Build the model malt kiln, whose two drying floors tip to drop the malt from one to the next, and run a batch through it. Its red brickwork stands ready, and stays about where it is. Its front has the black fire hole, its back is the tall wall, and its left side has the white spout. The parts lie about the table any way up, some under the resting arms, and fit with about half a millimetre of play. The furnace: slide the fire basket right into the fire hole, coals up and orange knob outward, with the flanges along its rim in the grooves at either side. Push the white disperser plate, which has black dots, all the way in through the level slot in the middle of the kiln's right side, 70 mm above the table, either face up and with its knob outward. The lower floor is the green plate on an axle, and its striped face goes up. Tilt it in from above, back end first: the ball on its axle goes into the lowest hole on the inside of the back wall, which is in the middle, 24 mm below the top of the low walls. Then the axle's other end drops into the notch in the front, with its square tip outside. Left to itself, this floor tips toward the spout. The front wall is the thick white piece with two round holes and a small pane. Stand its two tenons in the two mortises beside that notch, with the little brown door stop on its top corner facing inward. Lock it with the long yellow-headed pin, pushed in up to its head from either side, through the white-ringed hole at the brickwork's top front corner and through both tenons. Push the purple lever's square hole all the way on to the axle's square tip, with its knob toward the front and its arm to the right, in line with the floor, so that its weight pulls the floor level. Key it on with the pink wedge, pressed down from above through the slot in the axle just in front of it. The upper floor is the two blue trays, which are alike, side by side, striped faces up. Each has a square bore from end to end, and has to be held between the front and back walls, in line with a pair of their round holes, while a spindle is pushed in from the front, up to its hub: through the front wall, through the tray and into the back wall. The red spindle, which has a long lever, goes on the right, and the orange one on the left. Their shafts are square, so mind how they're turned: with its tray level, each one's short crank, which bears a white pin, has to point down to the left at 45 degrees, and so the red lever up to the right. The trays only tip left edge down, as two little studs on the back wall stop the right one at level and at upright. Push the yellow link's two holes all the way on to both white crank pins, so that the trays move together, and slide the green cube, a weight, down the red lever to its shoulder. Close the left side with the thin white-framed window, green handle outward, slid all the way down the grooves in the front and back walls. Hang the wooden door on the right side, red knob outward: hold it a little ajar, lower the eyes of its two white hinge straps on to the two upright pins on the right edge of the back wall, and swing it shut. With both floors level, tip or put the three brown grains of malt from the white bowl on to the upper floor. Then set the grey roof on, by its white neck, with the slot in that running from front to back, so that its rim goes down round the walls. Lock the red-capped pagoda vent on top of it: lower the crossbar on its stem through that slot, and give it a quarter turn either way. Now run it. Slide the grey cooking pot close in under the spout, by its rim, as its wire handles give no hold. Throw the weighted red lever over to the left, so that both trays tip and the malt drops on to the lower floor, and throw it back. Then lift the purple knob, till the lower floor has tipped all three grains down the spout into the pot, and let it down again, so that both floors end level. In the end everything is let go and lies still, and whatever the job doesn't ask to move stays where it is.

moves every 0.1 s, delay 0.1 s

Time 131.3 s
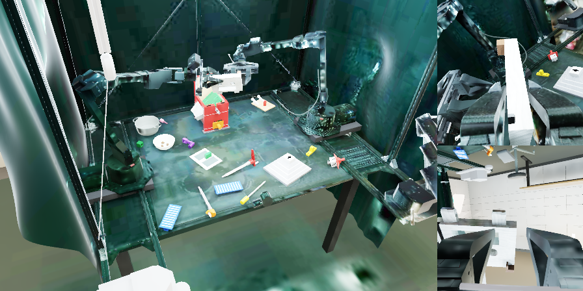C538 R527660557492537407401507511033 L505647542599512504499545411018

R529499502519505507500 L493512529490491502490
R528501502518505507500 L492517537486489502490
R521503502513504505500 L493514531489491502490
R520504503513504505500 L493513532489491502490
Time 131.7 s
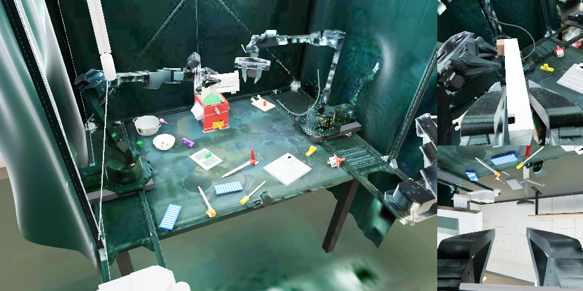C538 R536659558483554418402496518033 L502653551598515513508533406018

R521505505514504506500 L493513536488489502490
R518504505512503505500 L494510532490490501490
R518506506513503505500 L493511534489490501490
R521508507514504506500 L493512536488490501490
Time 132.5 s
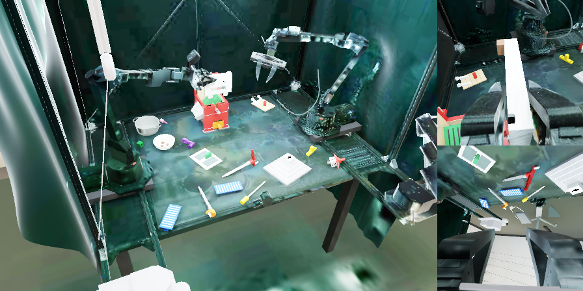C538 R549660562467573441406476523033 L497664571592526530529506405018

R517509510513503506500 L495520522495494501490
R517510511514503506500 L498523512498497500490
R515509511512503505500 L500521506
R514509511512503505500 L499514503
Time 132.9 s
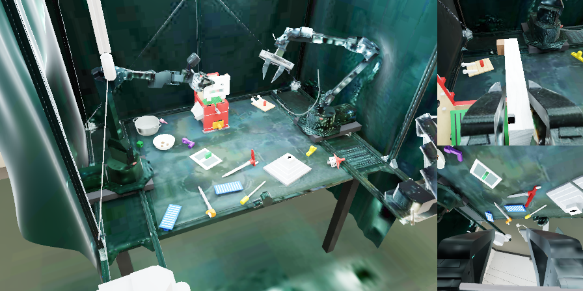C538 R555660565458578454409464523033 L495671577590527534534502406018

R512510511511503504500 L499507501
R510509510510502504500 L499503501
R508510509508502502500 L499503501
R505509507506501501500 L499503501
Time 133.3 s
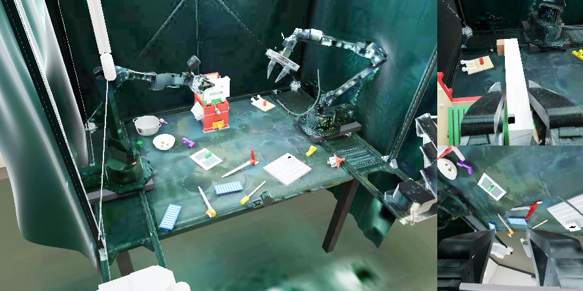C538 R559661568451580464413456522033 L495672577590527534535502406018

R505509506505501501500 L499501501
R505508506505501501500
R505509507506501501500
R505509508506501501500
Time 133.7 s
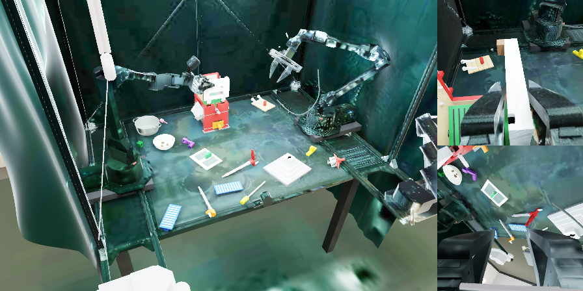C538 R561661570448580470415452521033 L495672577590527534535502406018

R503509506504500500500
R501508504
R499508502
R499507502
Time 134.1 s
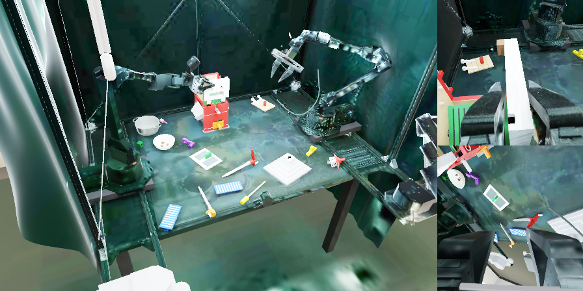C538 R563662571446580473416450520033 L495672577590527534535502406018

R498508502
R498508502
R499506501
R499504500
R500502500
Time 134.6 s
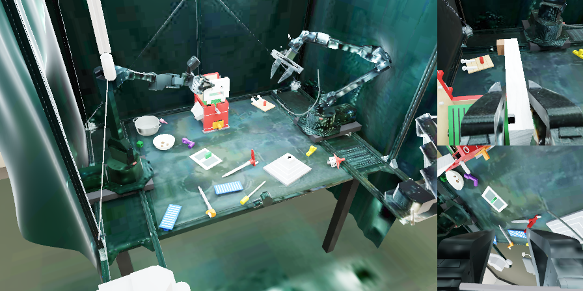C538 R562663571447581473415451520033 L495673577590527534535502406018

hold
hold
hold
L498502501499500501490
L497504501499500502490
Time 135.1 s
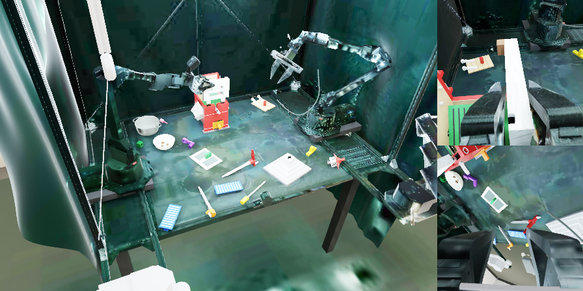C538 R562663571448581473415451519033 L495673577590528534535502406018

L498504501
L499504501
L500503500
hold
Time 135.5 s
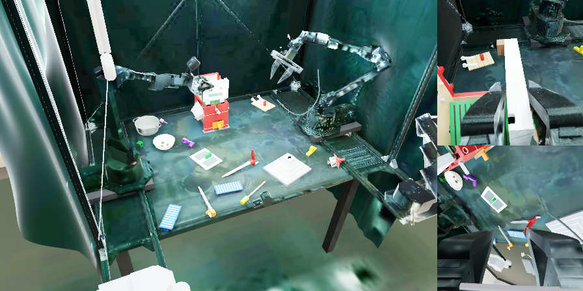C538 R562663571448581473415451519033 L494674577590529534535502406018

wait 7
L500501500
L500502500
L500504500
L500503500
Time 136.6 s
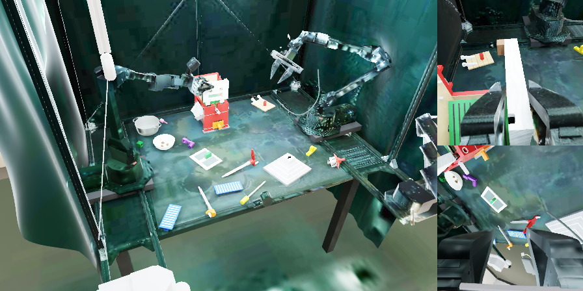C538 R562663571448581473415451519033 L494675577590529534535502406018

L500503500
L500504500
L499507500499499501490
L499510500
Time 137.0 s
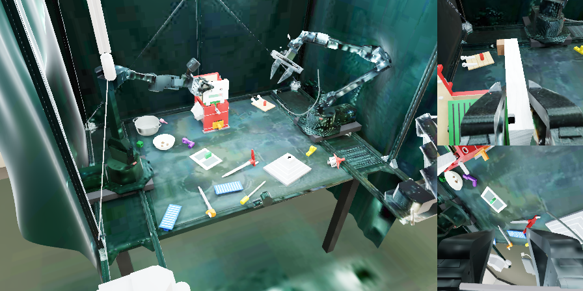C538 R562663571448581473415451519033 L494675577590528534535501406018

L500510499
L500500500500500500490
hold
hold
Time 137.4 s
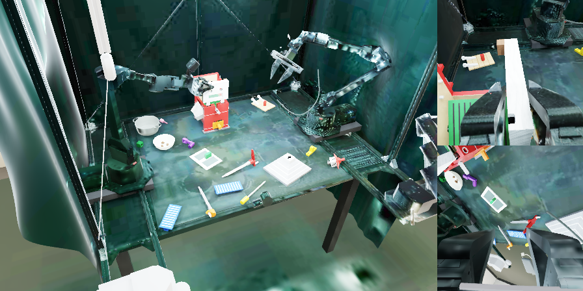C538 R562663571448581473415451519033 L494675578590528534536501407018

hold
L499502500
L499503499499500503490
L500503499
L499502500
L500503499
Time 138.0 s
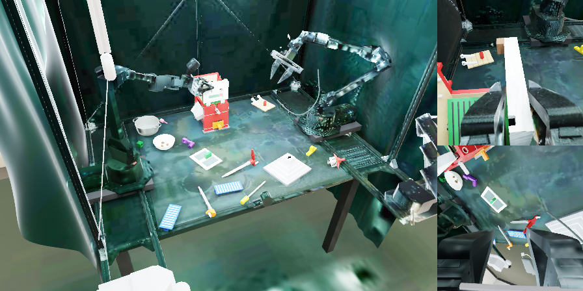C538 R562663571448581473415451519033 L494676577589529534535501406018

L500502499
L500502499
L500502499
L500502499
L500502499
L500502499
L500502499
L500504499
L500505499
L500508499
L500511499
L499512499
L499512499
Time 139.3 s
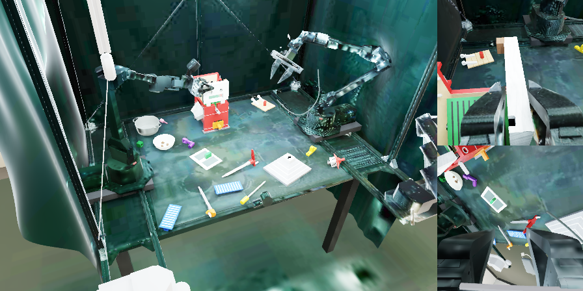C538 R562663571448581473415451519033 L494678577589530534535501406018

L499511500
L500509501
L500506500
L500503500
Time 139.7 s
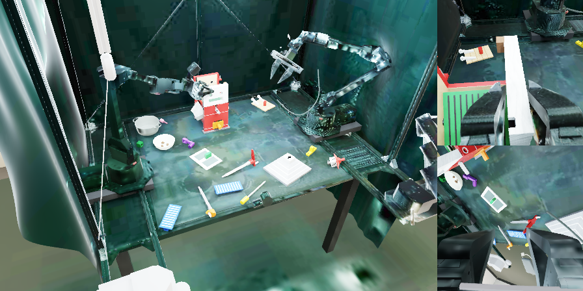C538 R562663571448581473415451519033 L494681577589531534535501406018

hold
hold
L500502500
hold
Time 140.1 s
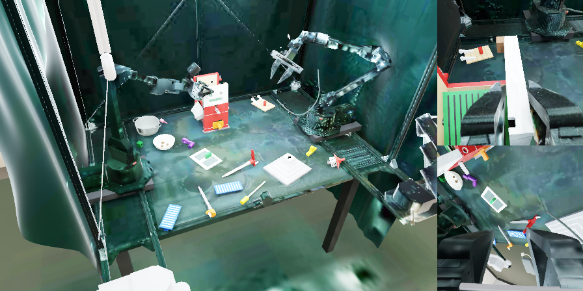C538 R562663571448581473415451519033 L494681577589530534535501406018

L500502500
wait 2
L499502500
L499503500499500502490
L499503500499500504490
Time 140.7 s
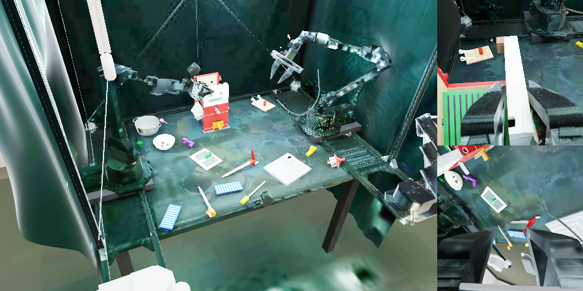C538 R562663571448581473415451519033 L494681577589530534535501406018

L498503500498500505490
L498504500499500504490
L500500500500500500490
L500500500
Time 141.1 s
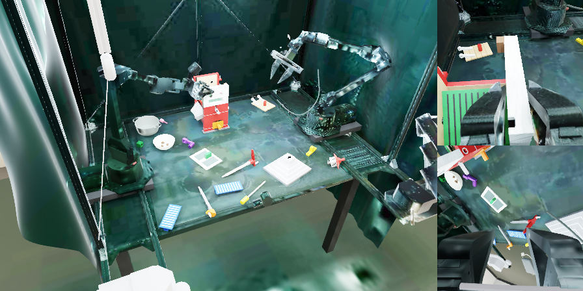C538 R562663571448581473415451519033 L494681577588533533535501406018

hold
hold
hold
hold
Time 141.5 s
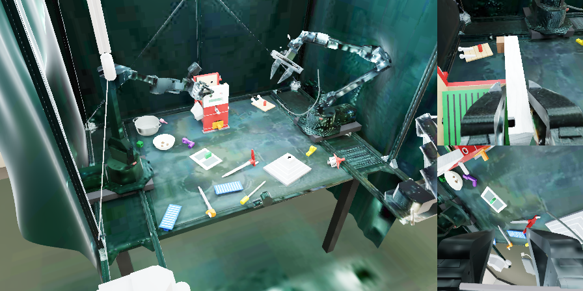C538 R562663571448581473415451519033 L494681577588532534535501406018

L498500500499500502490
L497501500499501503490
L497501500499501503490
L498501500
L497501500
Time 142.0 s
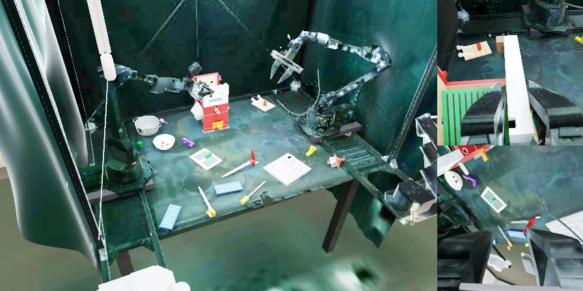C538 R562663571448581473415451519033 L494681577588534532534501406018

L497500500
L498501500
L498501500
L498501500
L498501500
L497502500
L495504500499500502490
L495504500
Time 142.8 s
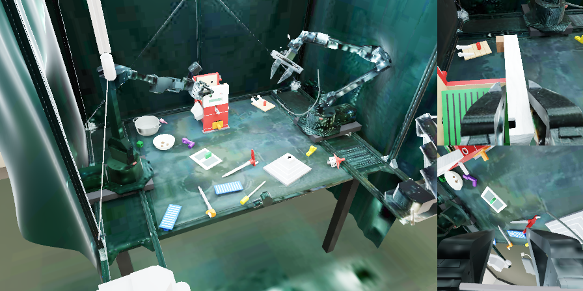C538 R562663571448581473415451519033 L494681577588535532534501406018

L495503501
L496503501
L496502501
L496503501
L496503501
L496502501
L496502501
L496503501
L495505500499501501490
L495504500
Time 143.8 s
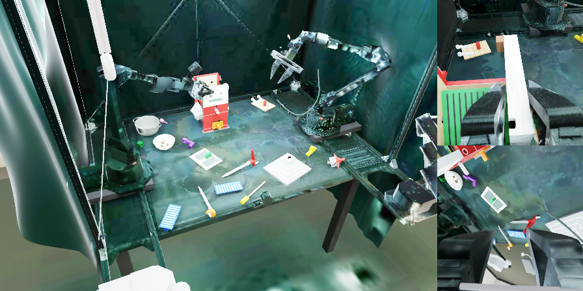C538 R562663571448581473415451519033 L494681577588535532533501406018

L496504500
L496504501
L496505501
L496505501
L496505501
L496505501
L496505501
L496502501
L496500501
L497498500
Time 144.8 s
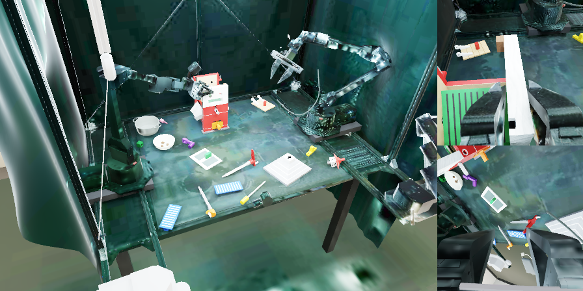C538 R562663571448581473415451519033 L494681577589535531532501405018

L497497500500500501490
L497494499
L498491500
L498488501
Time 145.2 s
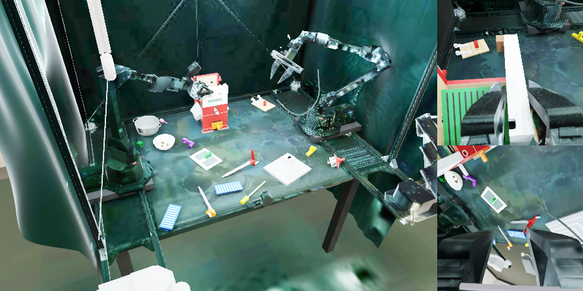C538 R562663571448581473415451519033 L493681576588537530532501405018

L498485501
L498482502
L499479502
L499476502
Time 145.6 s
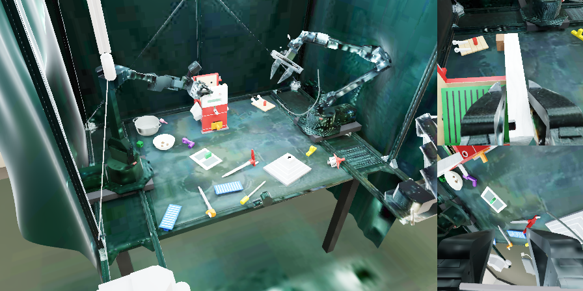C538 R562663571448581473415451519033 L493681576587539529532500405018

L500474502502500497490
L500474502502499497490
L500476502503500496490
L500479502503499497490
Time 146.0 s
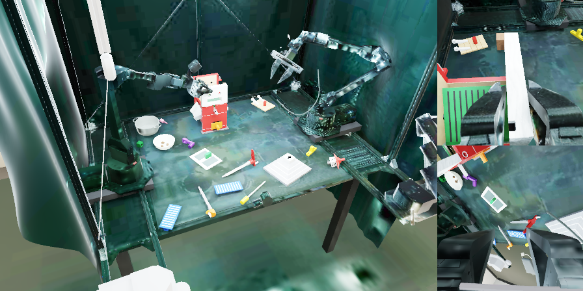C538 R562663571448581473415451519033 L493680576587540529532499405018

L501479502503499497490
L501480502503500497490
L501480502503500497490
L501485502503500498490
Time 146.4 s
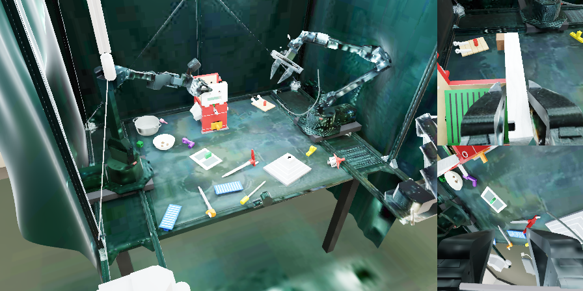C538 R562663571448581473415451519033 L493677576588538529532500405018

L500491502
L500498501
hold
hold
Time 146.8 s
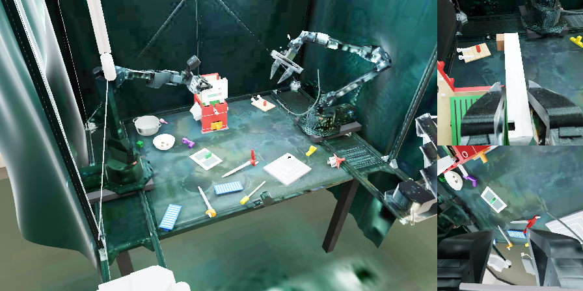C538 R562663571448581473415451519033 L493674577588536530532501405018

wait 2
L499502498499500501490
L498503498499500503490
L497503498499500503490
L498501499
hold
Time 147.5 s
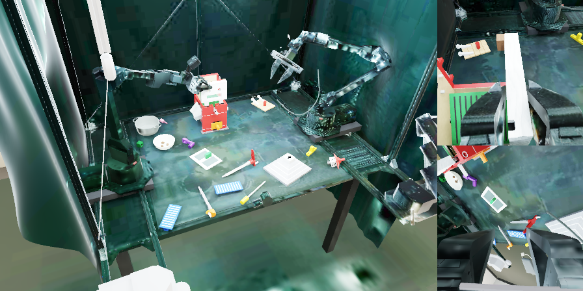C538 R562663571448581473415451519033 L492675576587539530532501405018

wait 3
L500501499
L501502499
L500504500
L500505500
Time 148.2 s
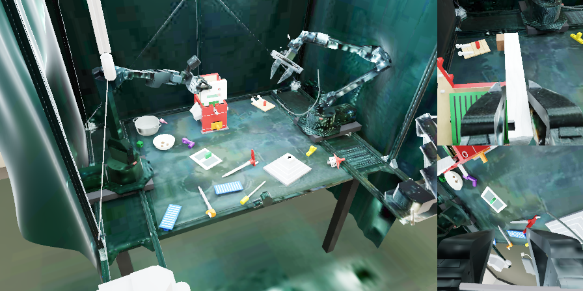C538 R562663571448581473415451519033 L492675576587539530532501405018

L500507499
L499509499
L499512499
L500516499
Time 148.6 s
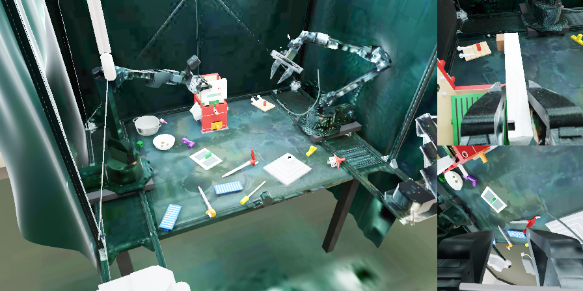C538 R562663571448581473415451519033 L492674577588538530532502405018

L499517498
L499519498498500502490
L500520499498500502490
L499520499498500502490
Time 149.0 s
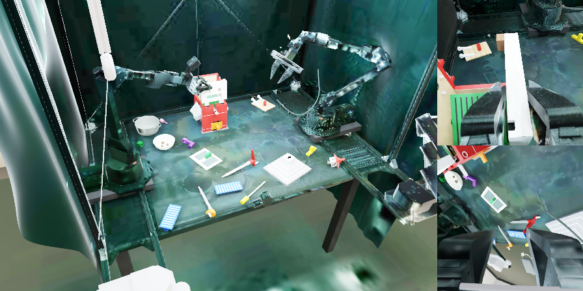C538 R562663571448581473415451519033 L492675577588537531532503405018

L499522498497500503490
L500500500500500500490
L500500500
hold
